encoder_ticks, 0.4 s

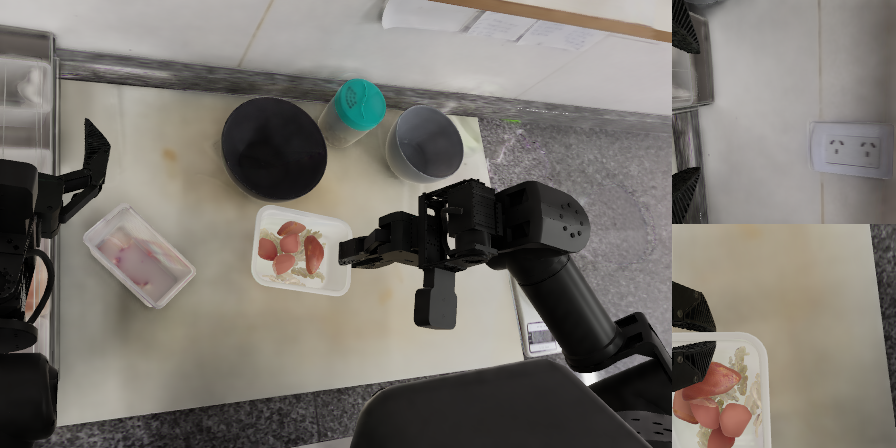R joints -13 -52 24 -117 31 -43 87, 314 -194 102, 2 21 -98, 19 96 21, 8. L joints 19 8 5 -138 9 38 -5, 491 223 208, 96 -14 -24, -14 -99 1, 95. Camera 153 204 894, 24 -43 -87, -12 -90 41
1895,1460,2316,718,2405,1556,3043,8,2266,2142,2108,481,2153,2476,1986,95

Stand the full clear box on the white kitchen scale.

2114,1453,2035,714,2363,1519,3067,0,2266,2142,2108,481,2153,2476,1986,95
